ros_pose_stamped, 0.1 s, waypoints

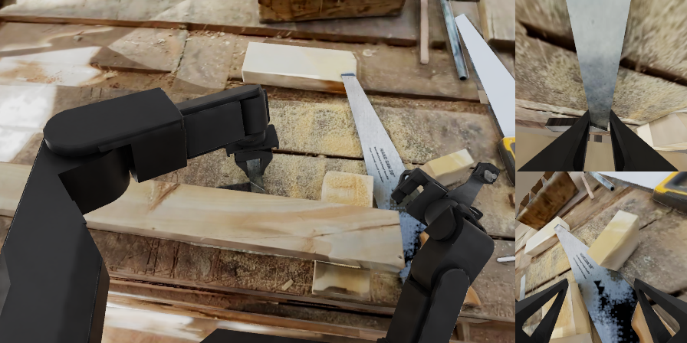R 438 -227 84, 76 2 -65, -33 -85 -41, 99. L 472 103 32, -33 -7 -94, 28 -96 -3, 27. Camera 125 13 748, 43 10 -90, 13 -99 -6
right_pose: {position: {x: 0.4376, y: -0.2270, z: 0.0836}, orientation: {x: -0.877, y: 0.242, z: -0.398, w: 0.122}}
right_gripper: {position: 0.0993}
left_pose: {position: {x: 0.4719, y: 0.1026, z: 0.0317}, orientation: {x: 0.975, y: 0.143, z: -0.170, w: 0.011}}
left_gripper: {position: 0.0268}

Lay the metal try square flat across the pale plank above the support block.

left_pose: {position: {x: 0.4872, y: 0.0937, z: 0.0756}, orientation: {x: 0.979, y: 0.132, z: -0.153, w: 0.021}}
left_gripper: {position: 0.0000}
